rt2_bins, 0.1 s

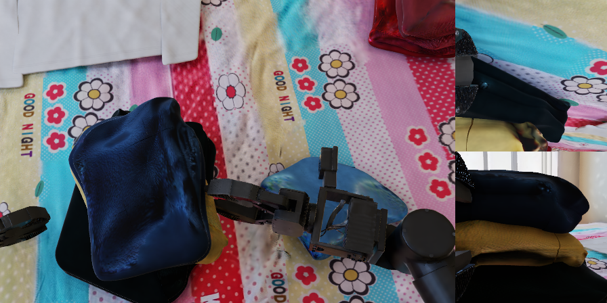R 400 10 147, 34 94 -10, -3 -10 -99, 53. L 412 335 54, 43 -73 -53, 26 -47 85, 0. Camera 155 2 819, 44 -4 -90, -8 -100 0

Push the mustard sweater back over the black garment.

0 128 128 128 128 128 128 93 128 123 128 128 127 129 255
